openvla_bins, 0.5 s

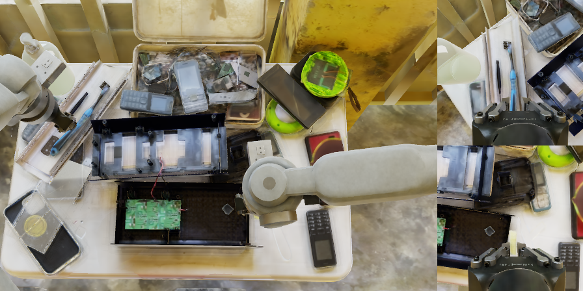R 75 126 1190, -1 21 98, 99 -12 4, 13. L -312 -49 1236, 10 15 98, 79 59 -17, 22. Camera 1244, 0 -29 -96

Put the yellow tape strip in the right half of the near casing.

81 144 127 128 110 68 0 129 143 84 128 128 129 150
